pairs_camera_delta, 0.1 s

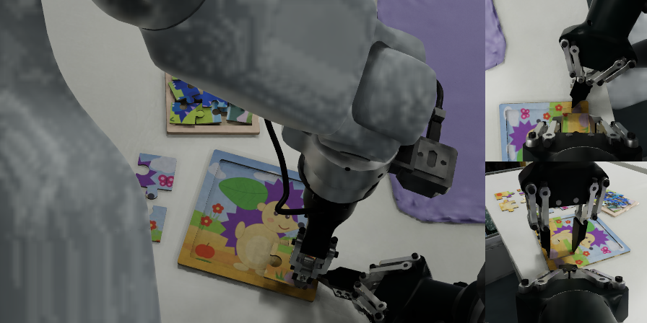R 79 121 926, -74 -12 66, 55 -68 49, 0. L 63 107 908, -12 56 82, -26 78 -57, 39. Camera 851, 11 -52 -85

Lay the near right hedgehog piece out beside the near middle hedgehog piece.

R: position x=+1 y=+2 z=+1 rotation rx=-0.3 ry=+0.3 rz=-0.2 | L: position x=-35 y=-3 z=-9 rotation rx=+0.9 ry=-1.5 rz=-2.4 grip=-7
